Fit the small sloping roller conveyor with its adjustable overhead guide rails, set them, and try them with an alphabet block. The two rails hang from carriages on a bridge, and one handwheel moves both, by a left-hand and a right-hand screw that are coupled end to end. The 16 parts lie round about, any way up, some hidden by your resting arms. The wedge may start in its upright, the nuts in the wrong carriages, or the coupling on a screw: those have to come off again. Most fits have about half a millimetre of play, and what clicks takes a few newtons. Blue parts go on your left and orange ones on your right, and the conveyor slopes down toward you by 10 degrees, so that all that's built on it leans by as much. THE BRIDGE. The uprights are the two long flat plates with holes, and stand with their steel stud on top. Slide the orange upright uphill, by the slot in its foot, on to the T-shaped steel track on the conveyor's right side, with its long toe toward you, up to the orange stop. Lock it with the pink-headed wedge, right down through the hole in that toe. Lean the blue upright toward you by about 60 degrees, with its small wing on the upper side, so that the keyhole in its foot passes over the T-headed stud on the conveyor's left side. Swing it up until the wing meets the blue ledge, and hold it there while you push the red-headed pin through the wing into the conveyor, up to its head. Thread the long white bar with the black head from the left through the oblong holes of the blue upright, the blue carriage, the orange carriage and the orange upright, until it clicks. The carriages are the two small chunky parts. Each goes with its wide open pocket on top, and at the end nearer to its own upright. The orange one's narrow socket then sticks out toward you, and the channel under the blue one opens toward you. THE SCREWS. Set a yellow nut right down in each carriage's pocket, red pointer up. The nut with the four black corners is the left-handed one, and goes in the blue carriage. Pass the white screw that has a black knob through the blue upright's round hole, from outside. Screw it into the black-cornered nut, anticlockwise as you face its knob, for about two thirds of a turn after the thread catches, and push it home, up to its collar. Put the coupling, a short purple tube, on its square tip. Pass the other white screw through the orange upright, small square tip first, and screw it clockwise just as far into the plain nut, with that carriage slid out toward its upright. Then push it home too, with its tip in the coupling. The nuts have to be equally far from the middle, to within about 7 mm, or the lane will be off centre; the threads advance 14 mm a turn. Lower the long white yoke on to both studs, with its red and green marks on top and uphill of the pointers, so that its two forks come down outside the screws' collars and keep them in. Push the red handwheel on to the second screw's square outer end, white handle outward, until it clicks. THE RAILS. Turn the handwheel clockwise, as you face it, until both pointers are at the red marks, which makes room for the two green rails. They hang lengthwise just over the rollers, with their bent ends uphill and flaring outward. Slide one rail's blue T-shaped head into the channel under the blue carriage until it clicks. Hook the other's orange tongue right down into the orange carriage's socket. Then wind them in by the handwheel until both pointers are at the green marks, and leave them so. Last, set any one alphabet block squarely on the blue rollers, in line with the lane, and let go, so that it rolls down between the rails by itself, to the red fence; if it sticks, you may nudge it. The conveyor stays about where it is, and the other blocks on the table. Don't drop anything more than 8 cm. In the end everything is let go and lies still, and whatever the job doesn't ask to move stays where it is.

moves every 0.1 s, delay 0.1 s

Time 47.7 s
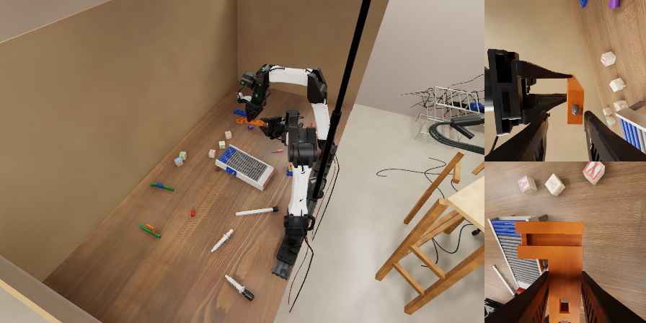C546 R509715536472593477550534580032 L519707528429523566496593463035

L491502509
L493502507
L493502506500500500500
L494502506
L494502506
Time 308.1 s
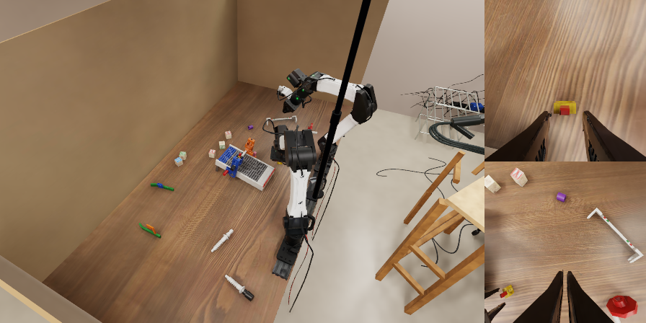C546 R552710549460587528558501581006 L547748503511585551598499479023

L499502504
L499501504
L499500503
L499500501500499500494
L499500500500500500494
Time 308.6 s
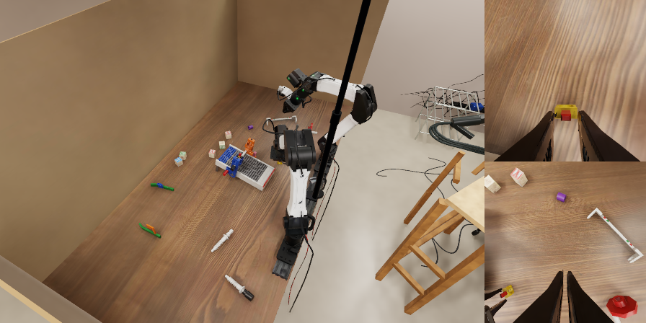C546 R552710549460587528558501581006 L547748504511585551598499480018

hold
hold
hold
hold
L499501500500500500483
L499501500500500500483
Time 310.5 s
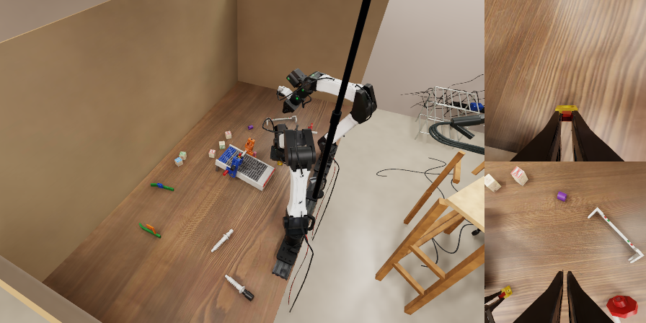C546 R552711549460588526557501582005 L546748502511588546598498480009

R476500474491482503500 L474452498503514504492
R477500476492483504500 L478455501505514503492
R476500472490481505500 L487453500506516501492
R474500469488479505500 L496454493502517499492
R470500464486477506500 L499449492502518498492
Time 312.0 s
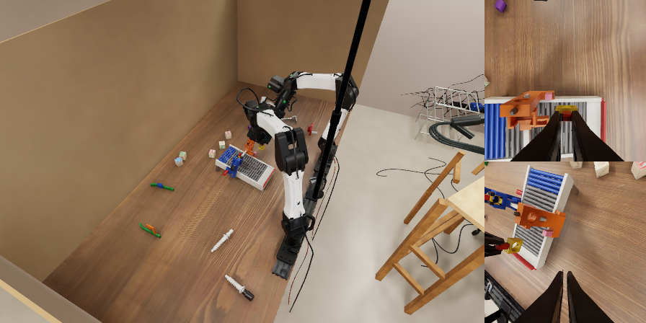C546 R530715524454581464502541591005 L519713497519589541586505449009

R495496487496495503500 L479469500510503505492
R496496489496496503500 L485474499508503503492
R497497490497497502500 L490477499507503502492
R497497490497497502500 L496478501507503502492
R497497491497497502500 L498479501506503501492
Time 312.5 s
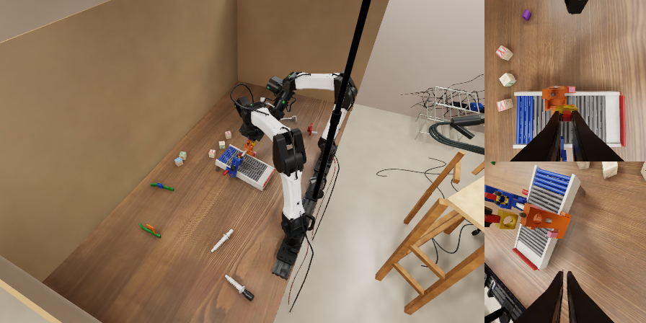C546 R529714522453580462499543590005 L512708498515587546584514448009

R498498493497497502500 L498481501506502501492
R499499495 L497481501506502501492
R499500497 L497483500505501500492
L499489501505501500492
L501496501504501499492
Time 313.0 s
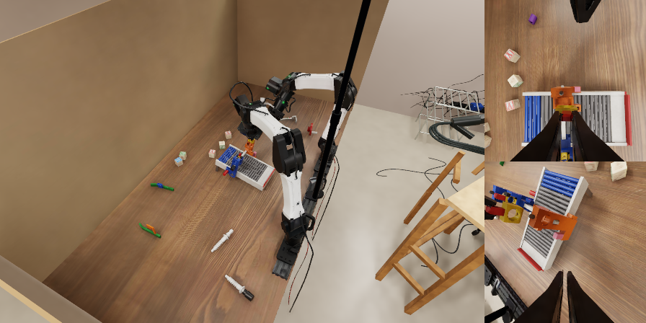C546 R529714521453578459496545589005 L510706499513586549584517448009

L504501500502502499492
L506506497500502497492
L506509497500502497492
L506508498500502497492
L505507499501502498492
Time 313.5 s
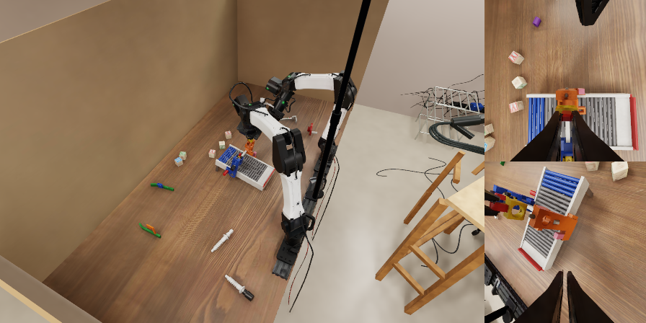C546 R529714521453578459496545589005 L509707500513586550583518448009

L504506502
L504507503502502498492
L505506502
L506506499500502497492
L507506497499501497492
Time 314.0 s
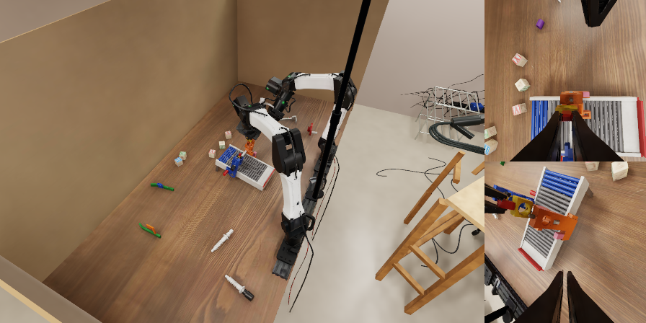C546 R529714521453578459496545589005 L509708502512584552583521448009

L507505497500501497492
L507505497500501497492
L507503496499502497492
L506500498
L504498498
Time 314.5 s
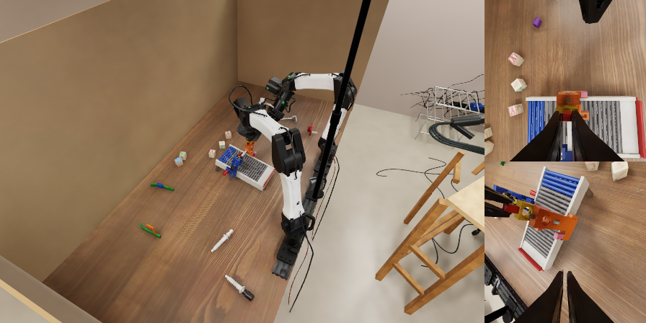C546 R529714521453578459496545589005 L510709501513585551583519448009

L502498499
L502498499
L501498499
L500498500
L500498500
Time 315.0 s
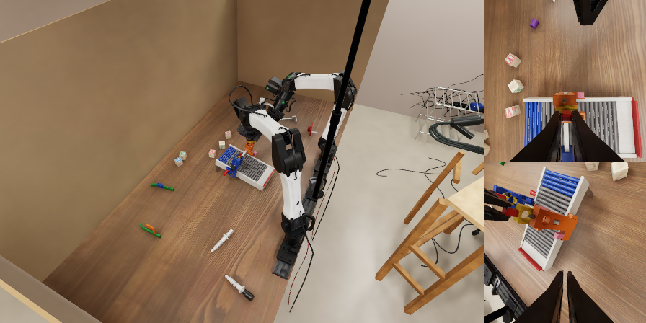C546 R529714521453578459496545589005 L510709501515585551583518447009

L500498500
L499498500
L499498500
L499498500
L500498500
L500498500
L500498500
hold
L499498500
L499498500
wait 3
L499499499502499502492
L497499497502498503492
L497503495502497503492
L497505495501497502492
L497507495500497502492
L497506495500497502492
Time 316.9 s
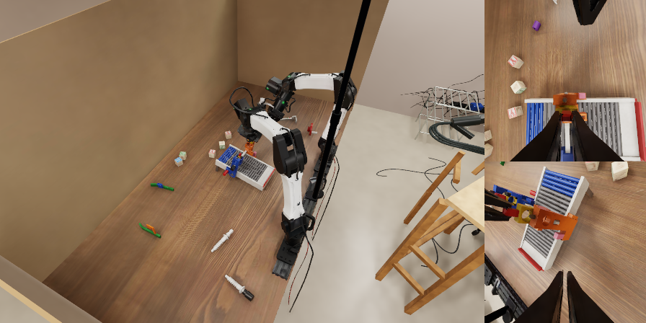C546 R529714521453578459496545589005 L510711501513583554583521447009

L497504496500497501492
L497501496500497501492
L497500497500497501492
L497500497500497501492
L497500497500497501492
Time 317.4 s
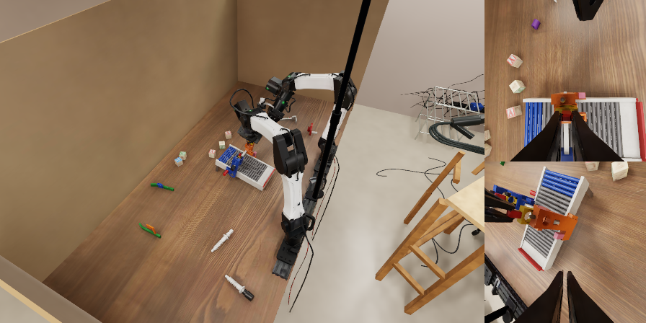C546 R529714521453578459496545589005 L510711500513583554583521448009

L497500497
L497500498
L498501499
hold
hold
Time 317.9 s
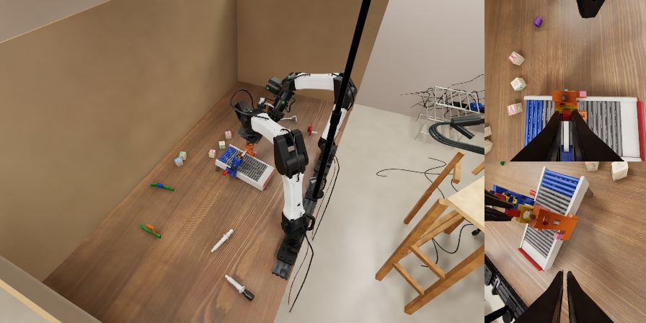C546 R529714521453578459496545589005 L510711500511583554584522450009

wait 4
L499502500
L498505500
L498508500
L499509500499501499492
L500510500
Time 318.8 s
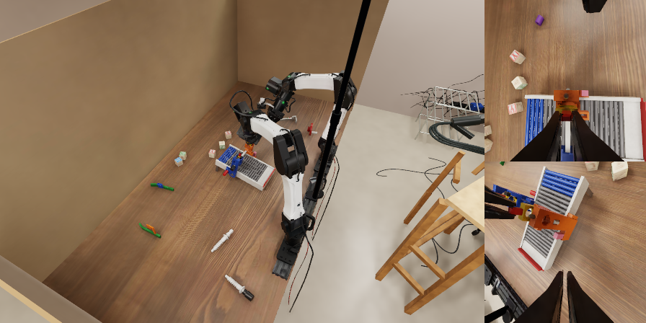C546 R529714521453578459496545589005 L509712500510583555584522451009

L500511501
L500514501498502499492
L500515501497502499492
L500515502497502499492
L500517502497502499492
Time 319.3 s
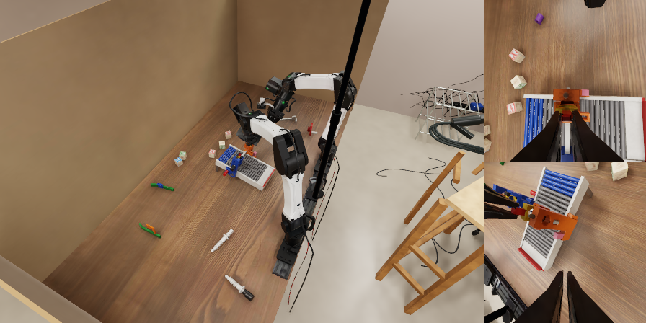C546 R529714521453578459496545589005 L508713500510583555584522451009

L499520502497502499492
L499523502496502498492
L500523502496502498492
L499525501495502498492
L499528499494501498492
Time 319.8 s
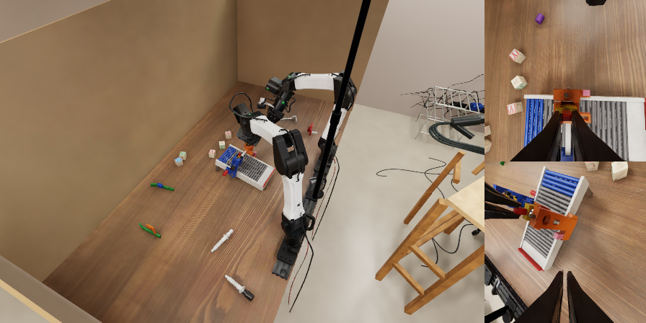C546 R529714521453578459496545589005 L508714500510583555584523451009

L498529498493501498492
L498529498493501498492
L498529498493501498492
L498529498493501498492
L498529498493501498492
L498529498493501498492
L498527498493501498492
L498525498494500499492
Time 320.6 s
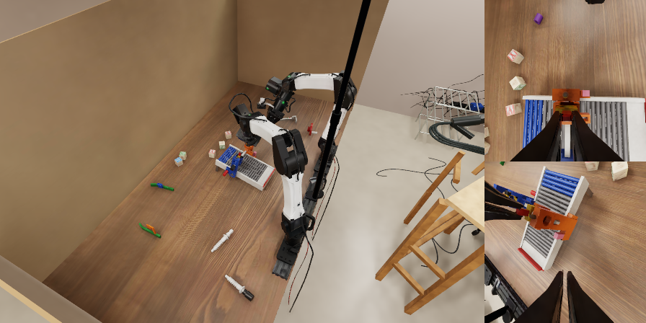C546 R529714521453578459496545589005 L508715500511583555584522450009

L498525498494500499492
L498524498494500499492
L499518498495500499492
L499518498495500499492
L499517498495500499492
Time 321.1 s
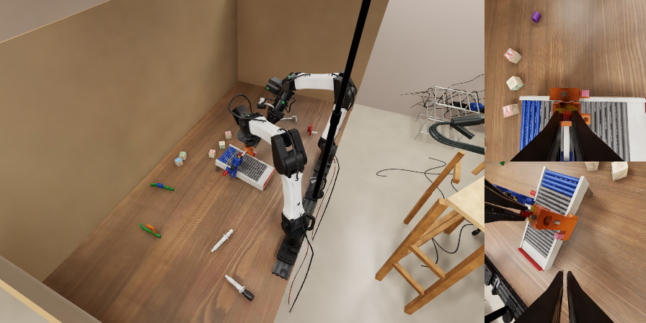C546 R529714521453578459497545589005 L508717500512583554584521450010

R506499510504506498500 L500508499498500499516
R511499520507511497500 L501499500500500500516
R518500527511516495500 L501485495501502500512
R523502530513519494500 L501466491504503501500
R520505523510516494500 L500462492505503501500
R522507525510517494500 L489458493508495499500
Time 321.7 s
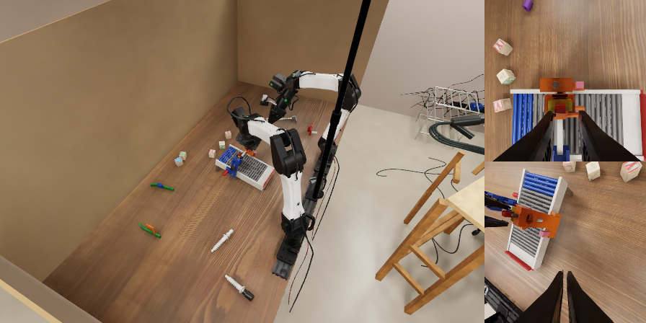C546 R533712528452584475511534594005 L507720495513587548584516448023

R525506529512520494500 L480455492508488496500
R529503532513522494500 L473456485508482494500
R529501532514523495500 L470457484508479493500
R523504524510518496500 L481460490508484494500
R524505523509518496500 L482461490508484494505
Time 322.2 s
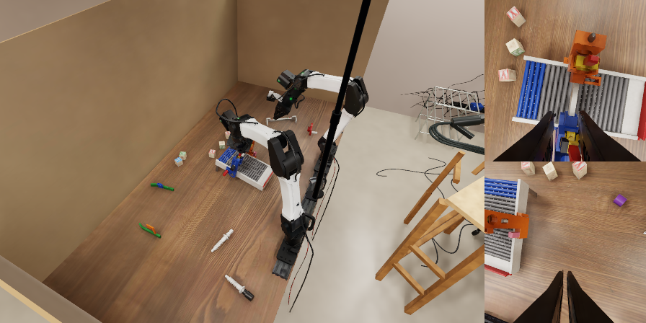C546 R541711538453588500532518593005 L495717487509588547594508468023

R527504525510520496500 L479462488508483494505
R523503521508517497500 L484463491509486496500
R522500520509516497500 L480466486507484496500
R523499520510516497500 L479468481506482496500
R521500518509515498500 L475467477506479495500
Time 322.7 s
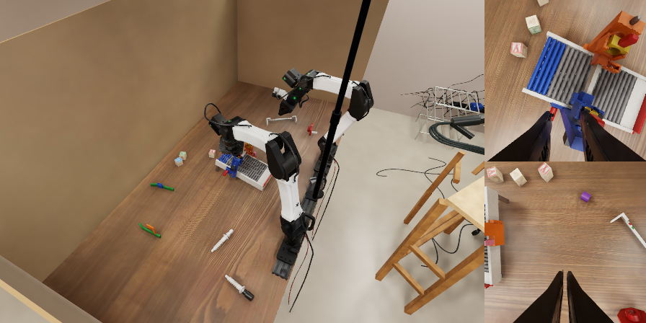C546 R548710545456588519550506587005 L485716477506588548600498492028

R519501516508513499500 L473466475506477495500
R514505511504510499500 L483467485507484497500
R510507507502507499500 L484465486507484498505
R507506505501505499500 L482465482507482497505
R507506504501504500500 L478466476507478496500
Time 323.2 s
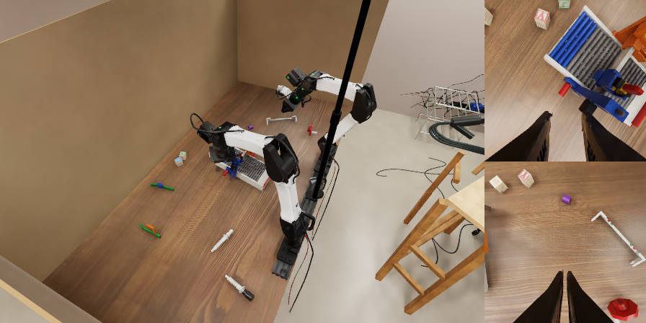C546 R551709548458587526555502583005 L477716467503589546598489515032

R506505503501504500500 L476466473507477497500
R506505503500504500500 L479467473507477496500
R505504502 L480466472507477496500
R503503501 L481467472507476497505
R501501500 L482467472508476497505
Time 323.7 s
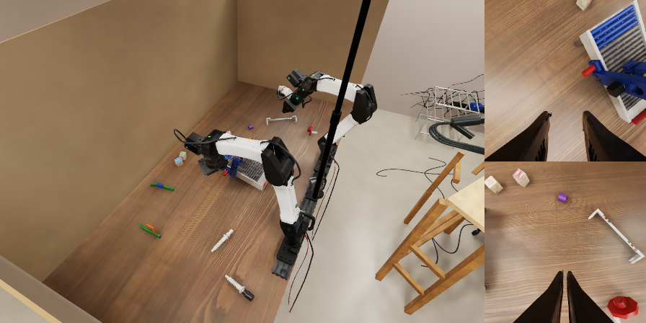C546 R552710549459587528558501581005 L466717449497590544584478549035

R500500501 L485469471507476497500
L487471470507476496500
L489473470507477496500
L491475470507477496500
L494477470507476496505
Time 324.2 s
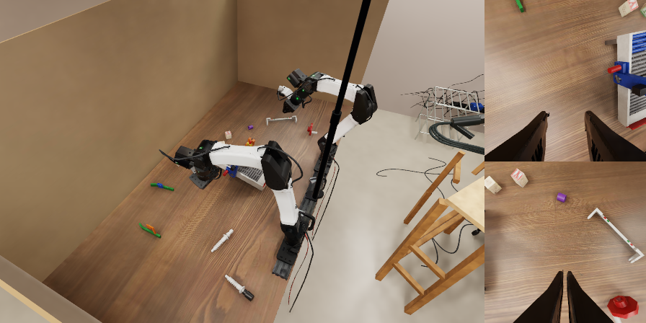C546 R552710549459587528559501581005 L460717432493590542561470574037

L496480470507476495505
L500482470507476494500
L501483470507476494500
L501483470507476495500
L501482471507476496500
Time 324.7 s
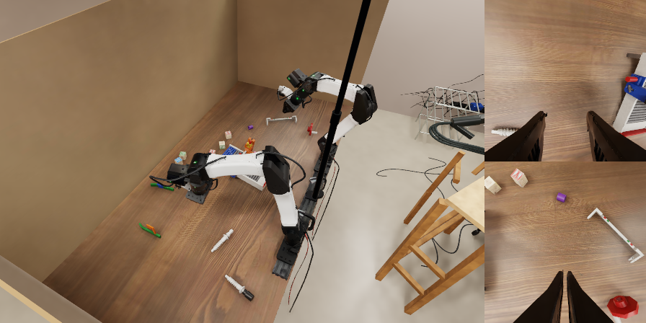C546 R552710549459587528559501581005 L458719416490591541530464588041

L502480484506484499500
L503480487506485499505
L504480488506486499505
L504481486506485499500
L503480492505490501500
